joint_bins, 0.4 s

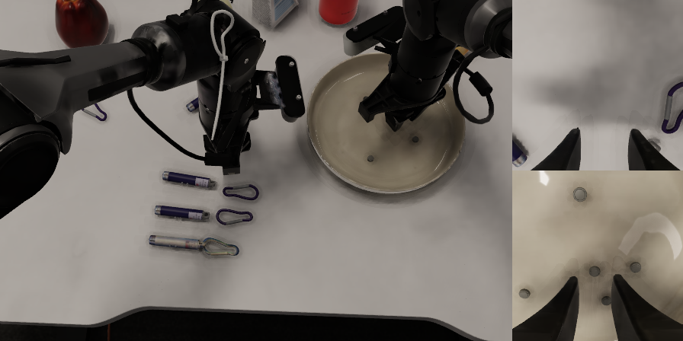R joints 22 124 -86 0 56 -13, 384 -156 38, -2 -1 -100, 57 -82 0, 21. L joints -41 123 -85 6 57 39, 332 69 41, 1 6 -100, -98 -20 -2, 30. Camera -9 -8 715, 41 5 -91, 7 -100 -2

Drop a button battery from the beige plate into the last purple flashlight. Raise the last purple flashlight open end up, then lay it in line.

128 128 128 128 128 128 57 141 143 103 137 138 88 76
